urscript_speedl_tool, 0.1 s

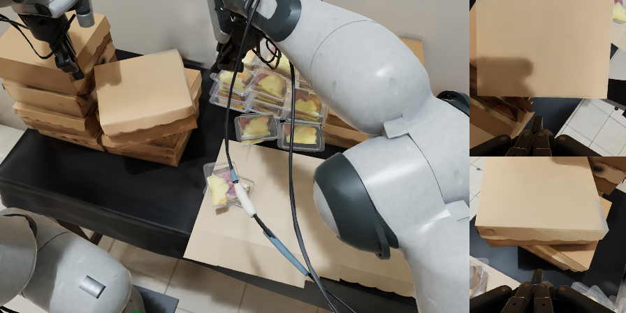R -43 661 689, -52 85 3, -19 -15 97, 0. L -351 624 632, 11 99 -6, 30 -9 -95, 0. Camera 954, 0 83 55, 100 0 0

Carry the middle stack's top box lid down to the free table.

speedl(in_tool([0.003, 0.003, 0.005, 0.00, -0.02, -0.01]), a=5) # right
rq_move(254) # right
speedl(in_tool([0.002, -0.005, 0.001, 0.00, 0.00, 0.00]), a=5) # left
rq_move(255) # left
